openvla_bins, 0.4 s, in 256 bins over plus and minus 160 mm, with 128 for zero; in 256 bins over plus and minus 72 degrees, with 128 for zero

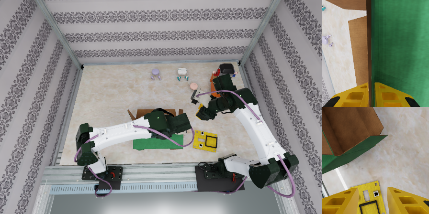R 177 19 805, -46 23 86, 44 -78 45, 30. L 16 76 812, 4 -7 100, -3 100 7, 3. Camera 956, -1 -49 -87

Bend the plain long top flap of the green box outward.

128 128 128 128 128 128 83 127 127 128 129 127 128 0
